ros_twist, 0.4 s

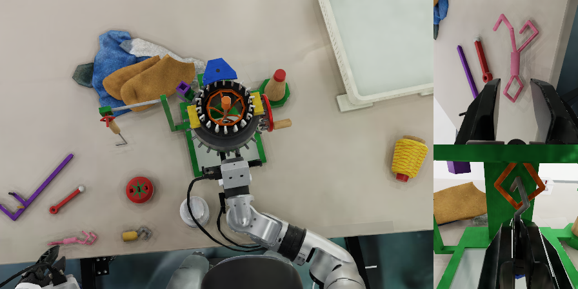R 342 12 88, 99 14 6, 13 -99 4, 5. L 118 343 47, 72 -22 -65, -69 -16 -71, 26. Camera 90 39 927, 26 -1 -96, -4 -100 0

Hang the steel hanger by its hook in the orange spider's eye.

right_twist: {linear: {x: 0.011, y: 0.006, z: -0.021}, angular: {x: 0.00, y: 0.00, z: 0.00}}
right_gripper: {position: 0.000}
left_twist: {linear: {x: 0.000, y: 0.000, z: 0.000}, angular: {x: 0.00, y: 0.00, z: 0.00}}
left_gripper: {position: 0.027}
